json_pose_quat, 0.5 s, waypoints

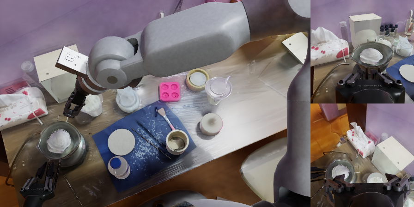R 475 132 302, 33 44 -83, 81 -59 1, 102. L 359 283 146, 79 -32 -52, -38 -93 0, 20. Camera 106 29 999, 34 -14 -93, -39 -92 0
{"right": {"position": [0.475, 0.132, 0.302], "rotation": [0.125, -0.852, -0.437, -0.260], "gripper": 0.102}, "left": {"position": [0.359, 0.283, 0.146], "rotation": [0.092, 0.857, -0.168, 0.479], "gripper": 0.020}}

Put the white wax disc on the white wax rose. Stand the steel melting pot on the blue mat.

{"right": {"position": [0.435, 0.075, 0.127], "rotation": [0.103, -0.793, -0.572, -0.185]}, "left": {"rotation": [0.092, 0.856, -0.169, 0.479]}}
